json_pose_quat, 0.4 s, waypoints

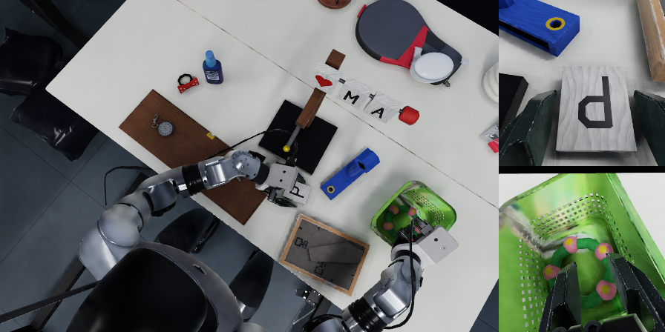R 375 -321 57, 75 -9 -65, -19 -98 -8, 27. L 302 -64 10, 22 -83 -50, -96 -26 1, 58. Camera 137 -44 833, 18 13 -98, 59 -81 0
{"right": {"position": [0.375, -0.321, 0.057], "rotation": [0.003, 0.902, -0.107, 0.418], "gripper": 0.027}, "left": {"position": [0.302, -0.064, 0.010], "rotation": [0.305, 0.690, -0.525, 0.393], "gripper": 0.058}}

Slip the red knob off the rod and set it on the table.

{"right": {"position": [0.356, -0.319, 0.118], "rotation": [0.009, 0.900, -0.104, 0.423], "gripper": 0.028}, "left": {"position": [0.290, -0.024, 0.041], "rotation": [0.297, 0.679, -0.555, 0.378], "gripper": 0.059}}
